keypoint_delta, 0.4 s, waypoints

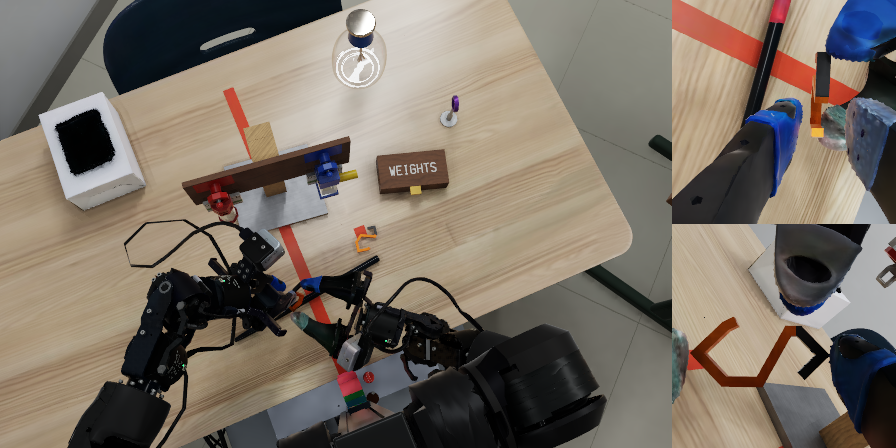R -51 999 122, -96 -9 28, 27 -68 68, 54. L -70 977 132, 62 77 15, 65 -39 -65, 18. Camera 1105, 0 97 23, 100 0 0

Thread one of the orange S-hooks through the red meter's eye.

R500500500503491509496508492 L506509500489505513513491489
